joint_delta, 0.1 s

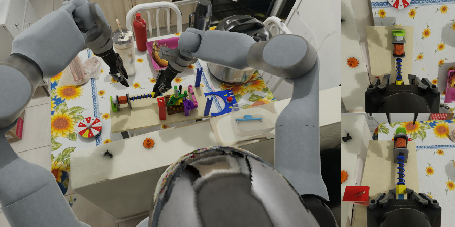R joints -136 -72 74 66 78 -12 -52, 595 -27 226, 2 51 -86, 100 -4 0, 25. L joints 124 74 -68 -59 110 -16 -72, 599 73 339, -2 -26 -97, 100 -8 0, 41. Camera 4 48 1019, 51 -13 -85, -25 -97 0

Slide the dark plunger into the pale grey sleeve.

R499498504499502494501475 L500500500500500500500501
